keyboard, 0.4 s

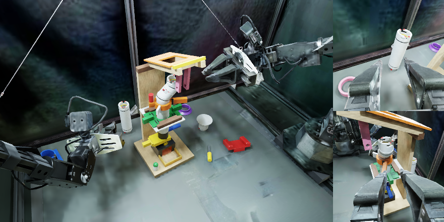R 118 353 539, -96 14 -25, -26 0 97, 19. L -178 511 493, 11 20 97, 97 -22 -6, 35. Camera 633, 1 67 74, 100 -1 0

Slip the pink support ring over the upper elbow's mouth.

L> a40 f51 s41 k11 q12 j6
